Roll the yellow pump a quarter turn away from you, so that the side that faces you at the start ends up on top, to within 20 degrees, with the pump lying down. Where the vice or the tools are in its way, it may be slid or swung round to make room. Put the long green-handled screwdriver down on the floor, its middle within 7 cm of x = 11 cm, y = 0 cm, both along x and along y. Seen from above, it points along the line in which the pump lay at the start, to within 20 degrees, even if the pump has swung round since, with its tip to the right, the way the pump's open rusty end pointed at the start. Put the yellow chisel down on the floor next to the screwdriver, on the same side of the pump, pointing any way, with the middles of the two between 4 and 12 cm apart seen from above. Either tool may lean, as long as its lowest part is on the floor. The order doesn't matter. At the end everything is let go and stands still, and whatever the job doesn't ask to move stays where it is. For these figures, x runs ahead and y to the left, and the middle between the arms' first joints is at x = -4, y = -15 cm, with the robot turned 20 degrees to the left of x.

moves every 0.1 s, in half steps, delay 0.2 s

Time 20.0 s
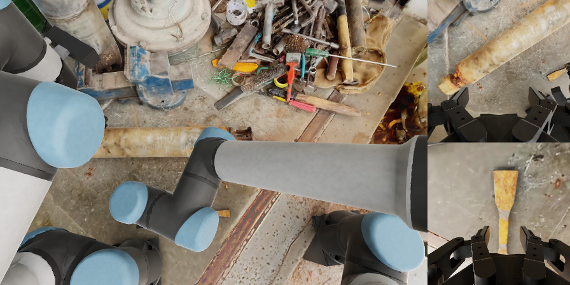C569 R485680265534594500500500600044 L431617310498600499584501445085

R500480500
R500490500
R500496500
hold
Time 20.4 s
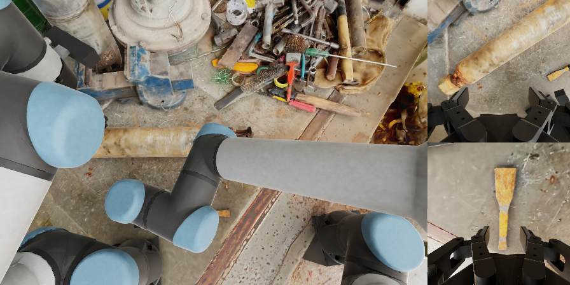C569 R485677265534594500500500600044 L431617310498600499584501445085

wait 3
R499502502502502501500
R495504504506506501500
R491504511511512504500
R486508517518522505500
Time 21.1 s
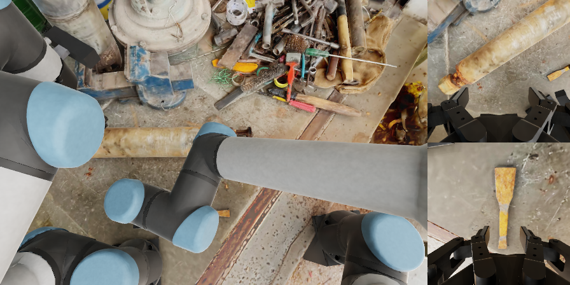C569 R485676265534594500500500600044 L431617310498600499584501445085

R479510525523530508500
R472512530530540512500
R466514536535548515500
R460514542539556520500
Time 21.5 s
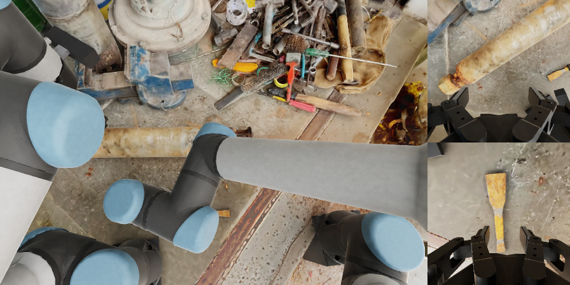C569 R483676268531595504510492599044 L431617310498600499584501445085

R457514545543562522500
R454514550544568527500
R451510551547574531500
R450508552547578535500
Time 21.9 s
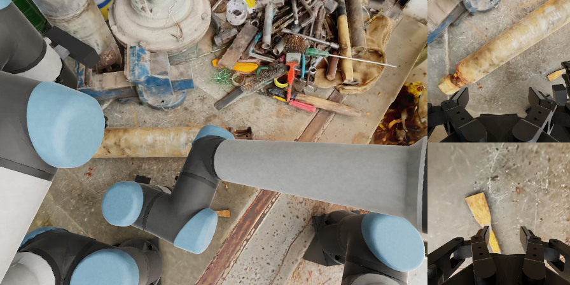C569 R477677273525596513535478591044 L431617310498600499584501445085

R447504553547580540500
R450502552546582541500
R450500552544582545500
R452496549540580547500
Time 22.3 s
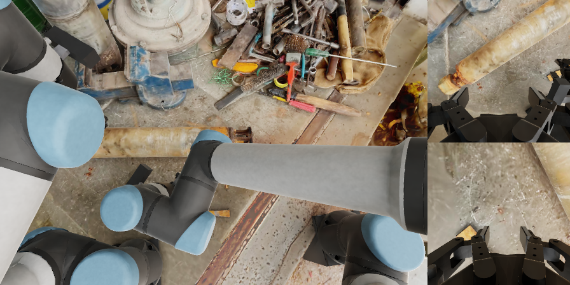C569 R471678280516595526566470569044 L431617310498600499584501445085

R456494546537578548500
R460492542533572548500
R463492537529568546500
R468492533527562542500
